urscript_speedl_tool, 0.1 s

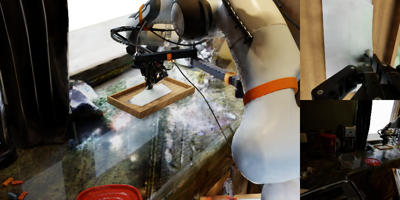R -2 584 1280, -16 97 15, -73 -22 64, 9. Camera 615, 0 45 89, 100 0 0

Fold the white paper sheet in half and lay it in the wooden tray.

speedl(in_tool([-0.001, 0.001, -0.005, 0.00, 0.00, 0.00]), a=5)
rq_move(255)
